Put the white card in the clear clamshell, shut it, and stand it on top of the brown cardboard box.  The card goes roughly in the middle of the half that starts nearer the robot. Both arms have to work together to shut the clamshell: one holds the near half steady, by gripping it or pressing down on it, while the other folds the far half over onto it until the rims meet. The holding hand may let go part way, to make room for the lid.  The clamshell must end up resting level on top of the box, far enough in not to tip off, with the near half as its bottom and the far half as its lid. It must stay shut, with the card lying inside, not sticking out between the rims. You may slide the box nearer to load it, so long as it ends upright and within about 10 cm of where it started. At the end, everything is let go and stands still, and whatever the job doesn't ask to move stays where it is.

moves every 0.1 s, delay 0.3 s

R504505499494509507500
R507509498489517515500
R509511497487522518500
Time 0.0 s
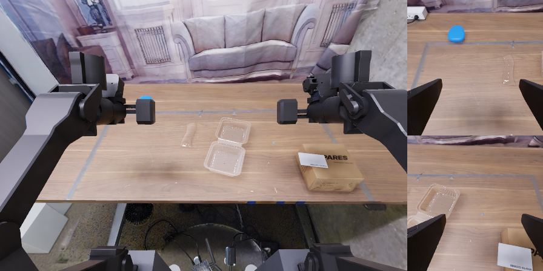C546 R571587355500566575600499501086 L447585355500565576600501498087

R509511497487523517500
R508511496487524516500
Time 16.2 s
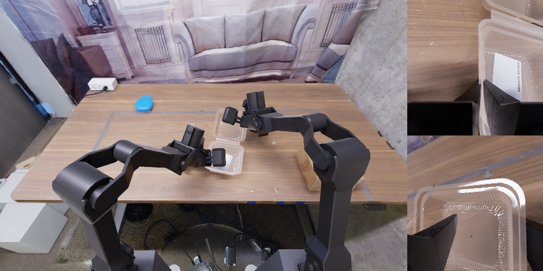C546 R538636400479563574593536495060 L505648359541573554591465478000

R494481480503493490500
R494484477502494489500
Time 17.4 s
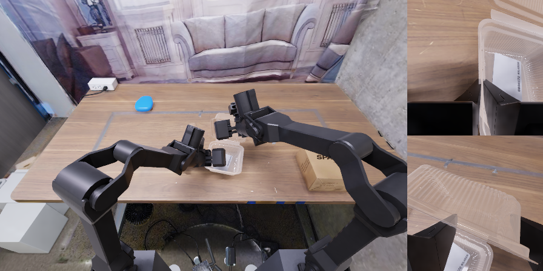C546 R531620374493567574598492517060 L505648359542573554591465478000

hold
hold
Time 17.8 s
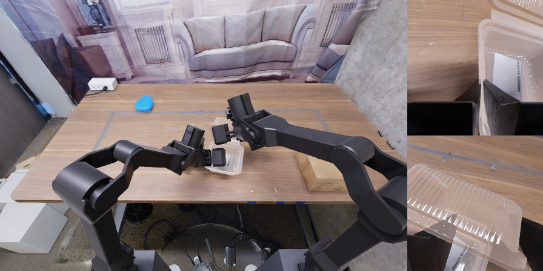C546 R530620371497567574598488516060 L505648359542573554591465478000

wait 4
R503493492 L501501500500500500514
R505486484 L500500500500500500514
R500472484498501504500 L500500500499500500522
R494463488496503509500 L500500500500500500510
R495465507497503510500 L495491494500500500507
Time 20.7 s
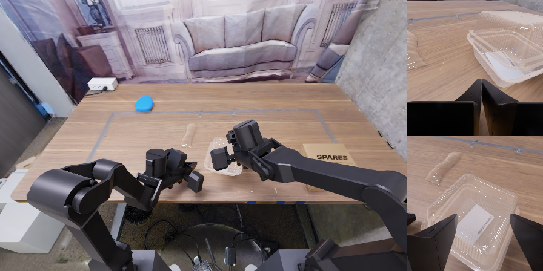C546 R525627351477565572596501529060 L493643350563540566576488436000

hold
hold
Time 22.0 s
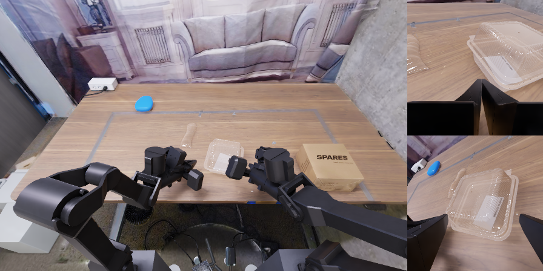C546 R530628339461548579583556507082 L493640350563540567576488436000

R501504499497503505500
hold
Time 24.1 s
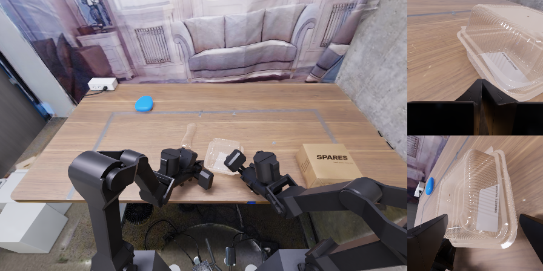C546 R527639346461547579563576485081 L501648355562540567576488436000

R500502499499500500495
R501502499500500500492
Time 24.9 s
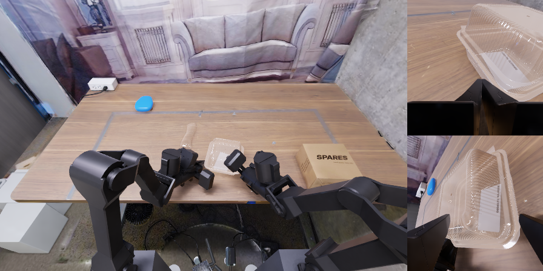C546 R527639347461546580562577486077 L502648355562540567576488436000

hold
L504500499
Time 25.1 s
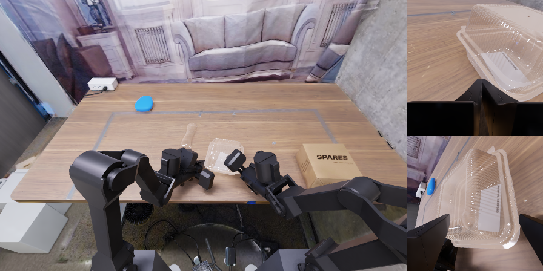C546 R527639347461546579562577486077 L502648355562540567576488436000

L509500498
R501494499 L507493499
R500487499 L505487498
R502476498501500500500 L506476498
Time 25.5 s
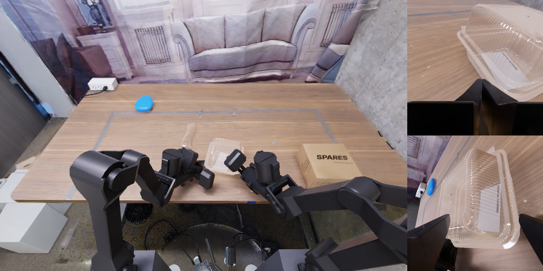C546 R527639347461547580562577485077 L502648355562540568577488437000

R506470498501501500500 L509469499501502499500
R514465496501504500500 L517463498502504498500
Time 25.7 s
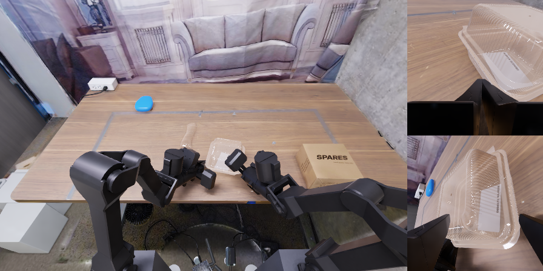C546 R528638346462548579563576484077 L503647355561541568577488438000

R520462495501505500500 L524460498502505498500
R528465493501507500500 L533462498502507498500
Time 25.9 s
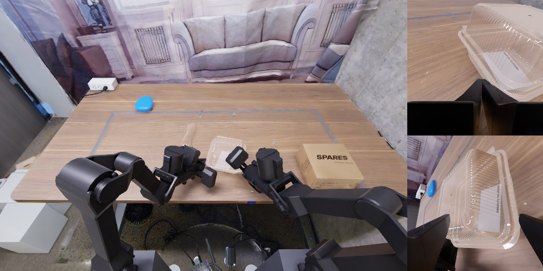C546 R529634346463548580563576484077 L504643354561542567577488437000

R533469492501508500500 L537465499502507498500
R537475492501509500500 L542472498502508497500
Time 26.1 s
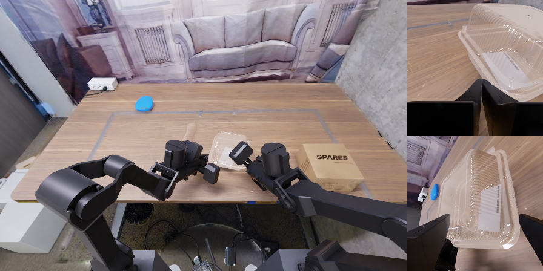C546 R532627345465547581563576482077 L507636354563540566575488436000

R540479492501510500500 L546476498503509497500
R541485492501510500500 L548482499503510496500
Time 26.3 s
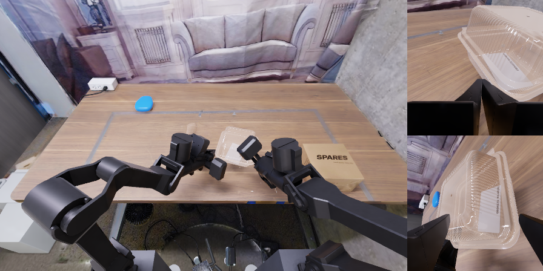C546 R538620344470547583562576479077 L513629354566540564572488432000

R542489492502511499500 L549486499503509497500
R543493492502511499500 L550491498502509497500
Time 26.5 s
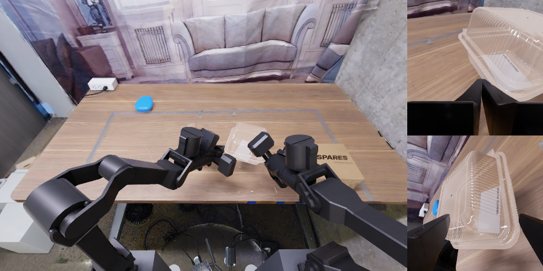C546 R546615342476547585560576475077 L522624354570538561569488428000

R543496492502511499500 L551492498502510497500
R543498492501511499500 L551494498502510496500
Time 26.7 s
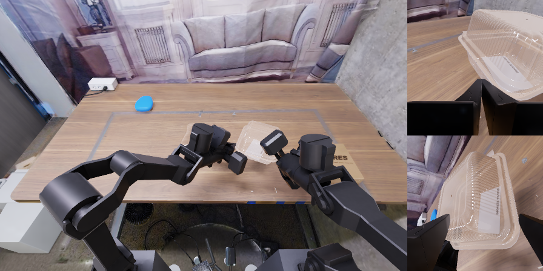C546 R554613341482547587558576471077 L531622354574535557564488424000

R542499492501510499500 L551495498503510496500
R542499493501510499500 L551496498502510496500
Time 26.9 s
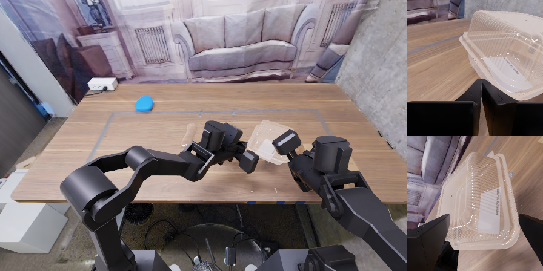C546 R563612339490546588556576467077 L541621354578533553559488420000

R542499493502511499500 L550495498502509496500
R542499493502511499500 L550495498502509497500
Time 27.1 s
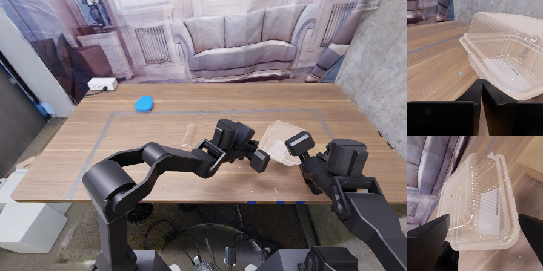C546 R572612338497545589553576463077 L551621354582531548553487416000

R541499494501510498500 L550495497502509497500
R540497495501510498500 L547495498502509497500
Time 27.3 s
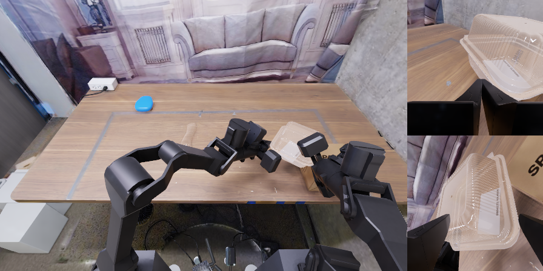C546 R581612336504545589551576459077 L561621354586529543548487413000

R538497495501509498500 L544497498502508497500
R532498496501508499500 L539497498501507497500
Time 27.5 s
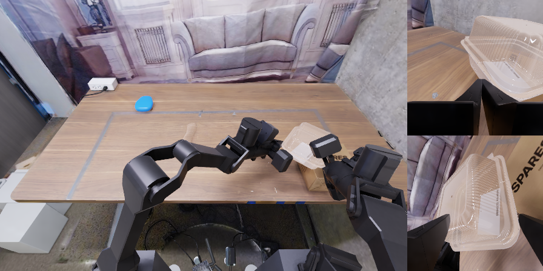C546 R590612334512544589548576456077 L571620354589526538542487410000

R527497497502507499500 L534497498501507497500
R523498497501506499500 L528495498501506498500
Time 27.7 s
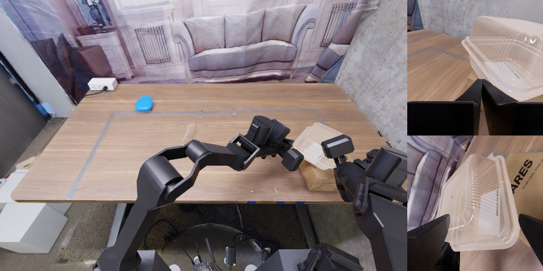C546 R597611333518543588545576453077 L580620354591524533537487408000

R520498498501505499500 L524496497501505498500
R511498499 L514496497501503498500
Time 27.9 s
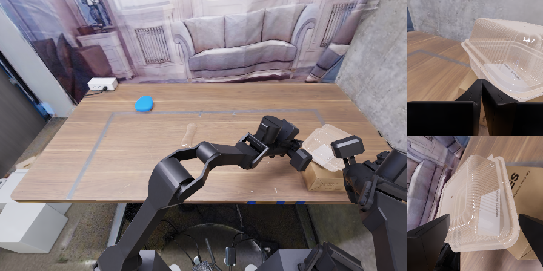C546 R604612332523544587542576450077 L588621354593523529532487406000

R503498500 L505497498
R499498501 L501497498
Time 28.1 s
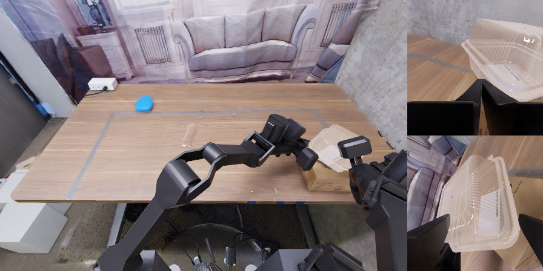C546 R608612332527543586540576449077 L593621354594522525529487405000

R499498501 L501498498
R500498501 L501497498
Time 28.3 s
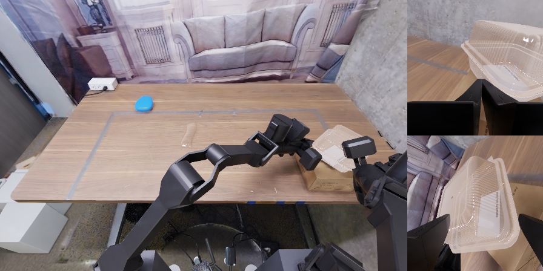C546 R610612331529543586539576448077 L595620354595521524527487405000

R500498501 L501498498
L501499499
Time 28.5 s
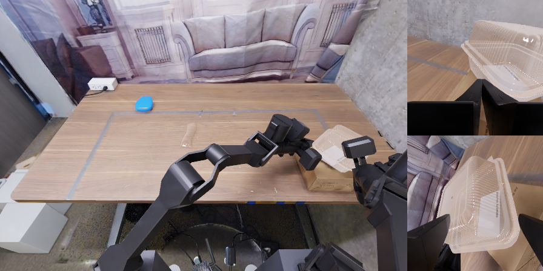C546 R610612332529543586539576448077 L595621354595521524527487405000

hold
L501498499
L501499498
hold
R500506500 L501506499
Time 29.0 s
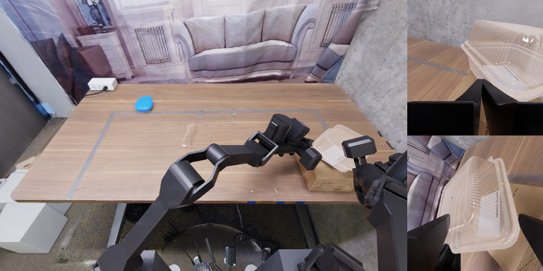C546 R610611332529543586540576449077 L595620354595520524527487405000

R500511500 L501511499
R500514500 L500514500
R500513500 L500512500
R500509500 L500509500
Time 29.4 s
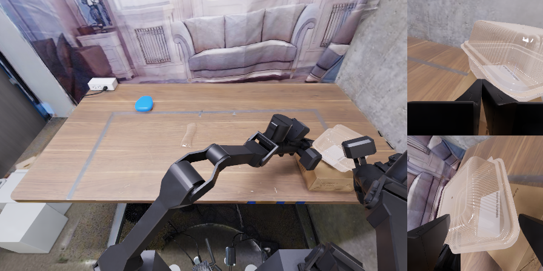C546 R610612332529542586540576449077 L595621354595520524527487405000

R500507500 L500507500
R500504500500499500514 L497504504
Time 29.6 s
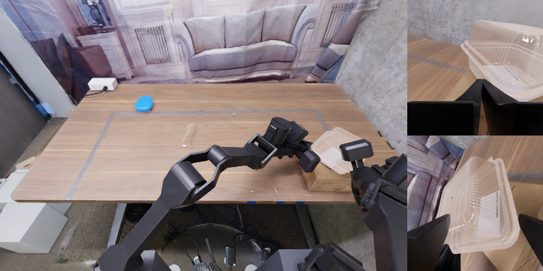C546 R610615332529542586540576449077 L595624354595520524527487405000

R499503500500499500509 L494502508
R499502500499500500506 L493503509
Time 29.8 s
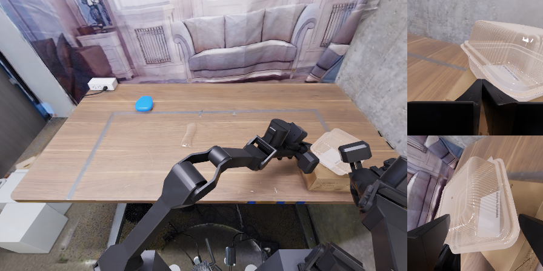C546 R610616332529542586540576449077 L595625354595520524527487405000

L491503513
R502499500 L493503510
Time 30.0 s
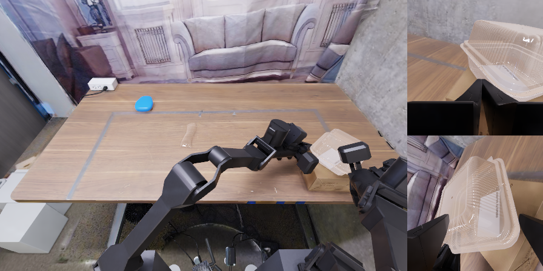C546 R610617332528542586540576450084 L595625354595520523526487404000

R502499499 L495504507
L497504505
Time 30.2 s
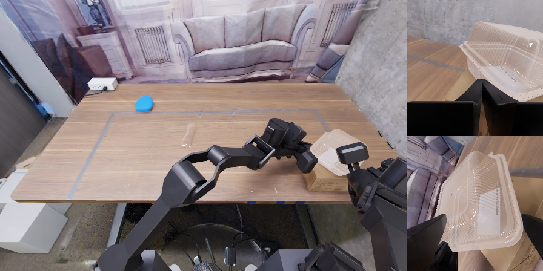C546 R609618332527543586541576450086 L594624354596519522524487404000

L497503505
L497504505
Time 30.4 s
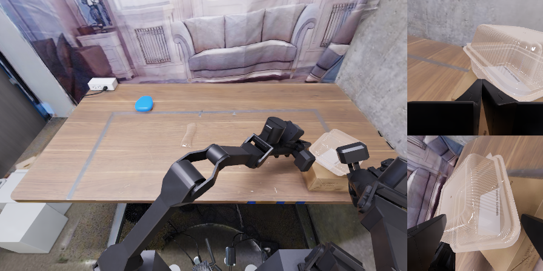C546 R610618332528543586541576449086 L593624356596519522525487404000

L497504505
L497503504
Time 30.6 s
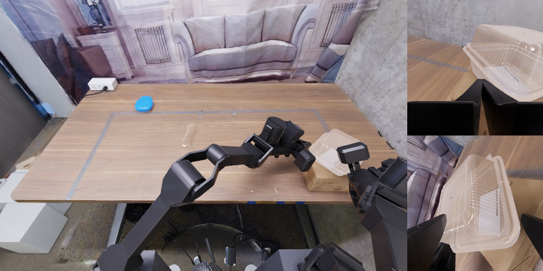C546 R610617332528543586541576449086 L594624356596519522525487404000

L499502502
L499502501
hold
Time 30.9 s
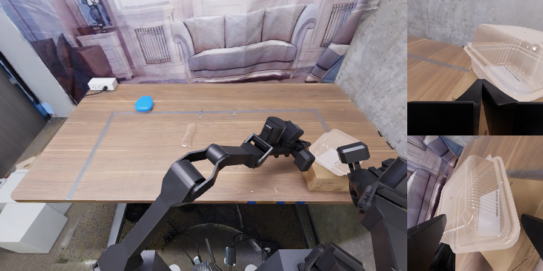C546 R610617332528543586541576449086 L593625356596519522525487404000

hold
hold
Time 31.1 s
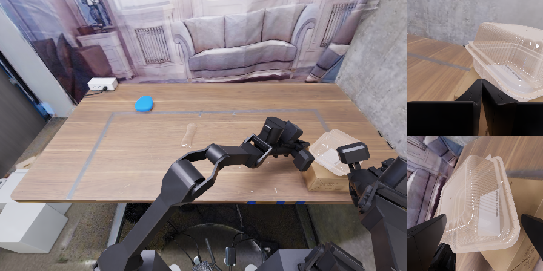C546 R610617332528543586541576449086 L593625356595520522525487404000

R497496492 L492499500500499501500
R494494483499500500500 L484498499500498501500
R493490476497501498500 L479497500
R492486475496502497500 L480496499500498500500
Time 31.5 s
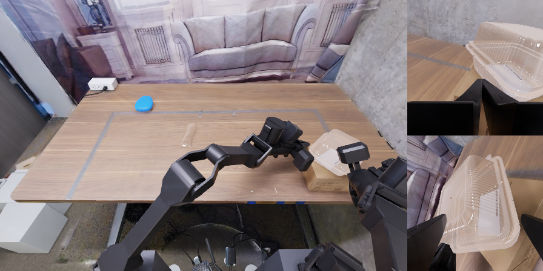C546 R610617331528543586541576449086 L592625356595520523525487404000

R491481473495502496500 L476492499501497501500
R490479472494503496500 L472489498501497501500
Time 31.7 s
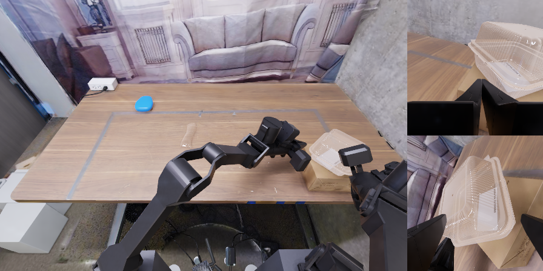C546 R609615327529543585541575448086 L589625356595521524527487405000

R494486482496502497500 L470487498501497500500
R497496495 L469487499501497501500
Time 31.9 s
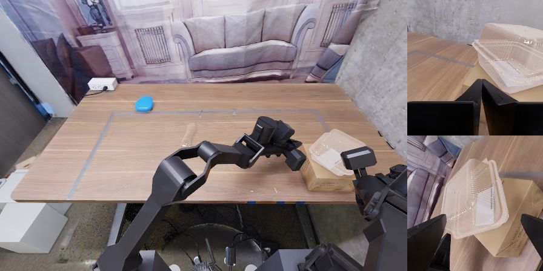C546 R607612322531545584542573445086 L584624356594521526529487405000

L482492498
L494497499
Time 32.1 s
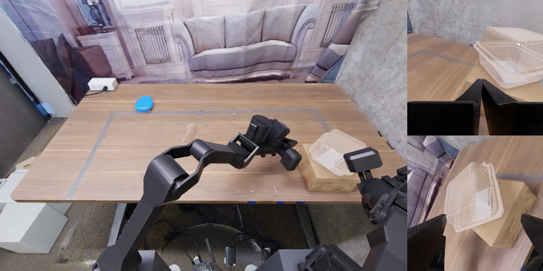C546 R605608317533547582543569442086 L579621355594521528531488405000

hold
hold
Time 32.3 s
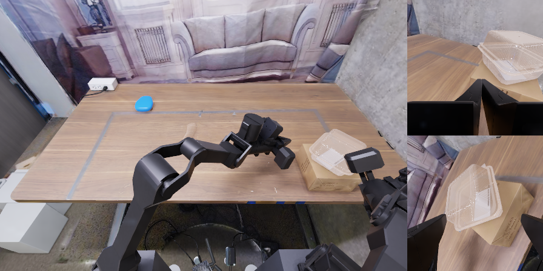C546 R605607317534547581544569442086 L573618356593521530533489406000

hold
hold
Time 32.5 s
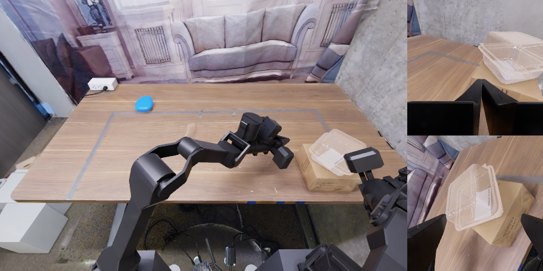C546 R605607317534547581544569442086 L573618355593522530533489406000

L500500501500499500540
L500500501500499499540
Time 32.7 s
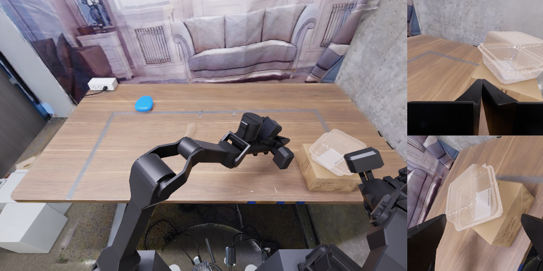C546 R605607317534547581544569442086 L573618355593522530533489406000

L500500499500500499540
L500500499500500500540
L501501500499500501531
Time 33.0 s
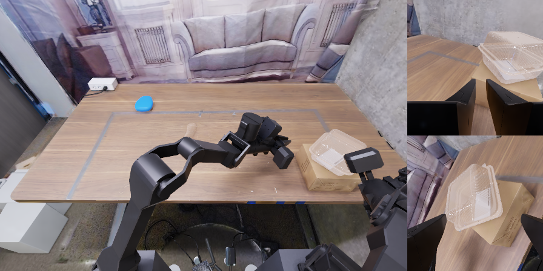C546 R605607317534547581544569442086 L573618355593521530533489406023

L500500501500500500516
hold
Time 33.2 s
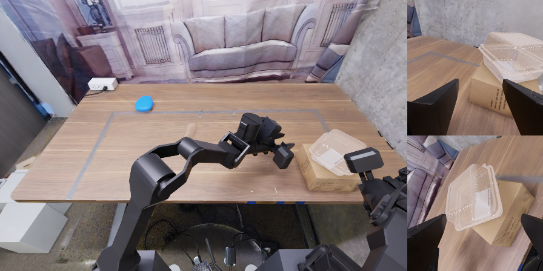C546 R605607317534547581544569442086 L573618355593521530533489406057

hold
hold
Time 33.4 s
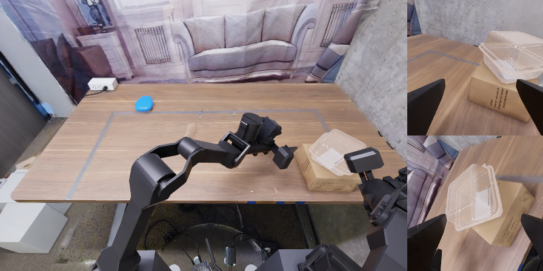C546 R605607317534547581544569442086 L573618355593522530533489406080

hold
hold
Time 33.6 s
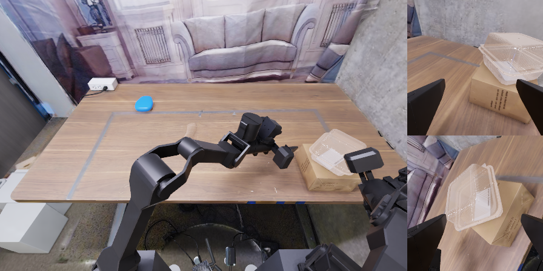C546 R605607317534547581544569442086 L573618355593521530533489406080

hold
hold
